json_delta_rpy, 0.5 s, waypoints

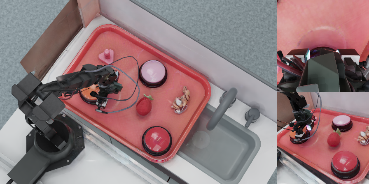R 200 -11 41, 1 0 -100, -93 -37 -1, 42. Camera -36 -329 1341, 22 18 -96, 64 -77 0

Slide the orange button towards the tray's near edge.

{"arm": {"position": {"x": -7.0, "y": 18.3, "z": 0.3}, "rotation": {"roll": 0.0, "pitch": 0.1, "yaw": 1.2}}}
